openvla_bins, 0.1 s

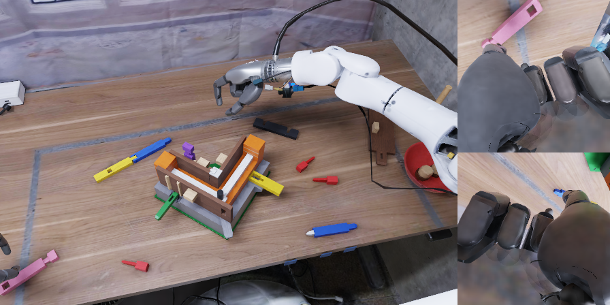R -12 -116 938, -41 68 61, 51 72 -46, 26, tips -31 -139 247, -30 -175 249, -8 -135 151, 11 -139 143, 32 -146 135. L -475 237 787, 9 47 88, -67 -62 40, 35, tips -23 145 241, -22 188 241, 0 141 147, 18 144 139, 35 150 128. Camera 883, 0 -56 -83

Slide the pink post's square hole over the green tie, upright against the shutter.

128 128 128 128 128 128 76 128 128 128 128 128 128 128 128 128 128 128 128 128 128 128 127 130 130 127 128 128 92 128 128 128 128 128 128 128 128 128 128 128 128 128 128 128
